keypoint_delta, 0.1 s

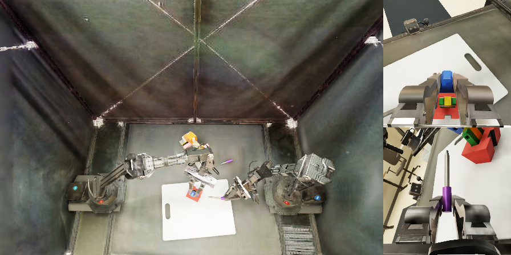R 169 1158 176, -77 38 -51, -10 73 68, 13. L 6 1086 186, -31 71 -63, -90 0 44, 16. Camera 1247, 0 90 44, 100 0 0

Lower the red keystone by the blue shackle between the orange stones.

R506508470487508525495492504 L501498501515499492487498506
